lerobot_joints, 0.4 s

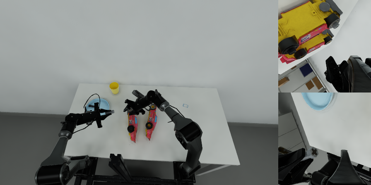R joints 35 108 -88 43 60 26, 289 55 204, -7 66 -75, -19 -74 -64, 37. L joints 9 65 -37 -68 54 -43, 266 170 224, 52 -69 -51, 81 19 56, 14. Camera -134 -39 1023, 57 3 -82, 5 -100 -1
{"right_j1.pos": 35.1, "right_j2.pos": 108.1, "right_j3.pos": -87.9, "right_j4.pos": 42.7, "right_j5.pos": 60.1, "right_j6.pos": 25.7, "right_grip.pos": 37, "left_j1.pos": 8.5, "left_j2.pos": 64.7, "left_j3.pos": -37.3, "left_j4.pos": -67.7, "left_j5.pos": 54.4, "left_j6.pos": -43.0, "left_grip.pos": 14}

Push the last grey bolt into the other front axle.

{"right_j1.pos": 31.6, "right_j2.pos": 105.1, "right_j3.pos": -82.0, "right_j4.pos": 57.1, "right_j5.pos": 62.4, "right_j6.pos": 22.9, "right_grip.pos": 39, "left_j1.pos": 5.6, "left_j2.pos": 53.5, "left_j3.pos": -26.8, "left_j4.pos": -83.6, "left_j5.pos": 54.3, "left_j6.pos": -39.1, "left_grip.pos": 0}
